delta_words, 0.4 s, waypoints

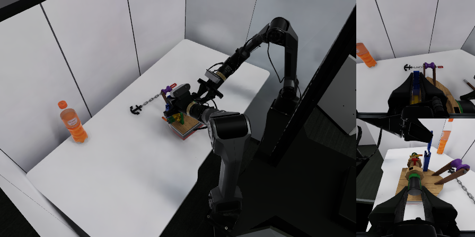R 97 825 768, -67 43 -60, -67 1 74, 30. L -35 750 700, -62 35 70, 75 0 67, 13. Camera 937, 0 78 62, 100 0 0

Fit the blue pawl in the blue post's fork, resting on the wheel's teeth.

R right 0 close 14 L down 5 near 1 tipaway 0 close 13
